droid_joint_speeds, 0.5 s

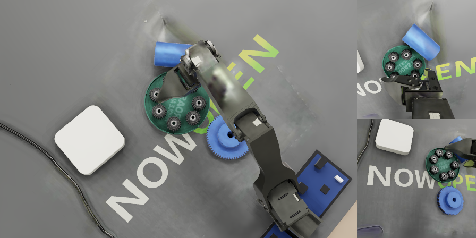R joints 17 38 -30 82 1, 172 -44 37, -1 0 -100, -26 -97 0, 60. Camera 67 103 714, 12 -14 -98, -76 -65 0

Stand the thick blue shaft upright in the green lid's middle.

[0.12, 0.23, -0.67, -0.16, 1.56, 0.16]
